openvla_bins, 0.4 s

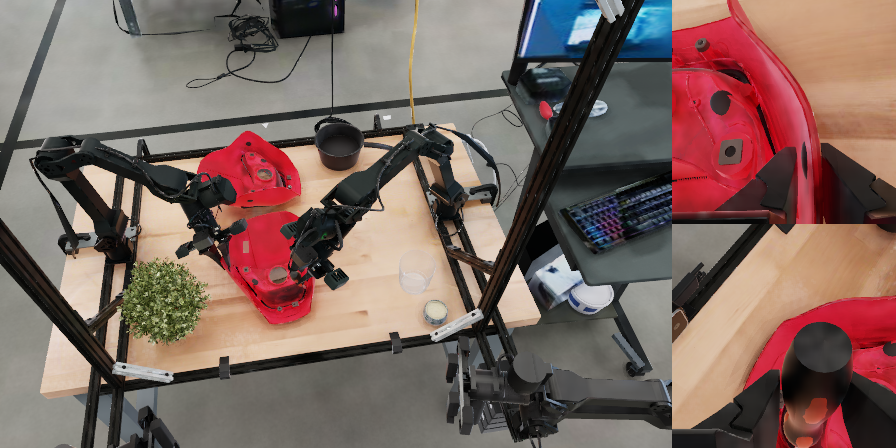R -86 116 1158, -54 68 49, -66 -71 26, 23. L -272 99 1276, 40 87 28, -92 39 10, 6. Camera 1172, 0 -62 -79

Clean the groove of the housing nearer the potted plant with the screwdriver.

128 130 136 128 128 128 0 128 128 128 128 128 128 0
